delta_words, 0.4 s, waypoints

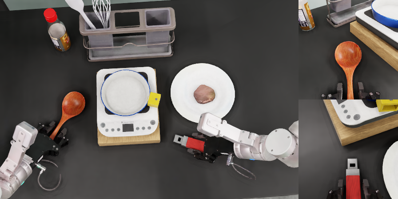R 122 1007 240, -67 71 21, 30 0 95, 36. L -243 1013 276, 43 47 77, 87 2 -49, 29. Camera 1028, 0 94 34, 100 0 0

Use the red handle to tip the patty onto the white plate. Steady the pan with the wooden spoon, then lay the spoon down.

R down 1 near 1 tipaway 0 open 4 L right 5 up 2 tipright 1 open 6
